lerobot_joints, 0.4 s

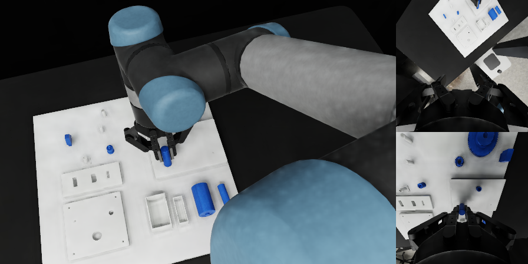R joints -172 -64 102 -116 -90 10, 516 -46 60, -21 -4 -98, -4 -100 5, 15. L joints -205 -117 116 -88 -89 18, 326 249 324, 1 1 -100, -69 -73 -2, 85. Camera 149 6 757, 48 -16 -86, -30 -95 1
{"right_j1.pos": -172.2, "right_j2.pos": -64.4, "right_j3.pos": 102.4, "right_j4.pos": -115.9, "right_j5.pos": -90.4, "right_j6.pos": 10.4, "right_grip.pos": 18, "left_j1.pos": -205.1, "left_j2.pos": -117.5, "left_j3.pos": 115.5, "left_j4.pos": -88.0, "left_j5.pos": -89.1, "left_j6.pos": 18.4, "left_grip.pos": 100}

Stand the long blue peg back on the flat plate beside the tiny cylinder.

{"right_j1.pos": -172.4, "right_j2.pos": -67.5, "right_j3.pos": 109.3, "right_j4.pos": -127.0, "right_j5.pos": -90.0, "right_j6.pos": 10.1, "right_grip.pos": 0, "left_j1.pos": -205.1, "left_j2.pos": -117.5, "left_j3.pos": 115.5, "left_j4.pos": -88.0, "left_j5.pos": -89.1, "left_j6.pos": 18.4, "left_grip.pos": 100}
